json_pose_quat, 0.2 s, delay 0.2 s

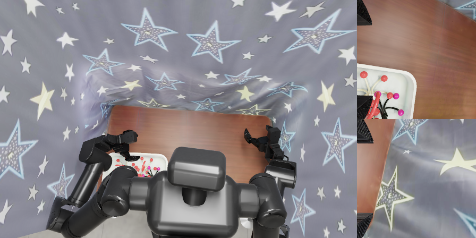R 372 -345 200, 79 19 -58, 23 -97 0, 105. L 232 268 165, 9 -51 -86, -98 -22 2, 105. Camera 3 49 1396, 31 1 -95, 6 -100 1
{"right": {"position": [0.372, -0.345, 0.200], "rotation": [0.054, -0.883, -0.105, -0.454], "gripper": 0.105}, "left": {"position": [0.232, 0.268, 0.165], "rotation": [0.176, 0.753, -0.601, 0.201], "gripper": 0.105}}

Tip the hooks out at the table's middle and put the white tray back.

{"left": {"position": [0.221, 0.308, 0.165], "rotation": [0.160, 0.714, -0.676, 0.088]}}
